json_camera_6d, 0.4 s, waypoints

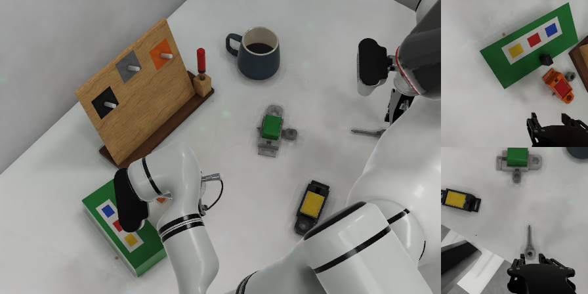R 335 -43 1215, 0 50 87, 15 -86 49, 32. L -40 80 1128, 19 16 97, -17 -97 19, 56. Camera 1079, 0 -50 -87
{"right": {"position": [0.335, -0.043, 1.215], "rotation": [-0.989, -0.131, 0.075, 0.151, -0.856, 0.494], "gripper": 0.032}, "left": {"position": [-0.040, 0.080, 1.128], "rotation": [-0.966, 0.201, 0.161, -0.170, -0.967, 0.191], "gripper": 0.056}}

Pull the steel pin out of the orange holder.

{"right": {"position": [0.335, -0.043, 1.215], "rotation": [-0.989, -0.130, 0.074, 0.150, -0.857, 0.494], "gripper": 0.033}, "left": {"position": [-0.081, 0.068, 1.140], "rotation": [-0.811, 0.585, 0.000, -0.559, -0.775, 0.296], "gripper": 0.056}}
